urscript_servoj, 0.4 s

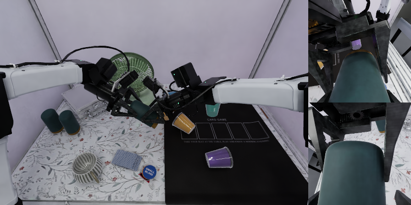R joints 42 116 90 -14 -48 -5, 306 45 198, -14 89 -43, 89 -8 -44, 88. L joints -26 114 95 -53 66 58, 313 76 220, -30 -87 -39, -95 23 22, 66. Camera -74 2 598, 74 3 -67, 2 -100 -2
servoj([0.7355, 2.0185, 1.5673, -0.2508, -0.8355, -0.0860]) # right
rq_move(17) # right
servoj([-0.4621, 1.9850, 1.6494, -0.9273, 1.1539, 1.0192]) # left
rq_move(78) # left

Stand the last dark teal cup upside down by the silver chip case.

servoj([0.6763, 1.9353, 1.4966, -0.3382, -0.9052, -0.1718]) # right
rq_move(15) # right
servoj([-0.3950, 2.0137, 1.7674, -1.2536, 1.0780, 1.2356]) # left
rq_move(82) # left
